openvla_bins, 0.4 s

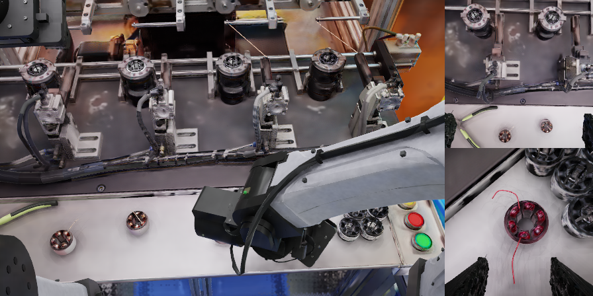R 132 119 646, 39 10 91, 75 54 -38, 48. L -230 -124 469, -2 12 99, 100 -6 2, 94. Camera 622, 0 -60 -80

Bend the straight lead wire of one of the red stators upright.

128 128 128 129 129 128 131 128 128 128 128 128 128 255
